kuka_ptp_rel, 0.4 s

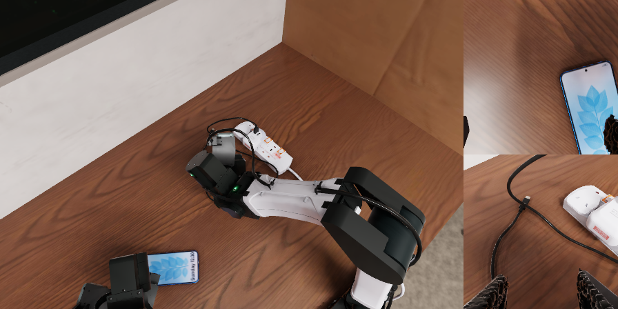R joints 16 106 61 -2 38 35, 459 -235 106, 67 -47 -58, -58 -82 -1, 44. L joints -31 92 63 -44 -18 -65, 320 131 109, 39 15 -91, 59 -80 12, 90. Camera 144 -3 784, 39 -33 -86, -66 -75 -1

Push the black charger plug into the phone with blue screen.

R: PTP_REL {A1 -0.35, A2 11.76, A3 18.85, A4 -15.42, A5 1.66, A6 8.19}
R: GRIP(37.2)
L: PTP_REL {A1 1.00, A2 10.53, A3 12.56, A4 -8.30, A5 6.16, A6 -4.34}
